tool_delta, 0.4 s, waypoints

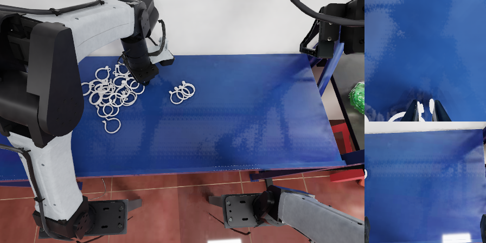R 265 252 232, -2 89 45, 100 1 2, 98. L -103 535 335, 0 100 0, 57 0 -82, 15. Camera 556, 3 94 35, 100 -3 0

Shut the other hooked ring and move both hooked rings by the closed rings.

R500500500 L504501498500500499485
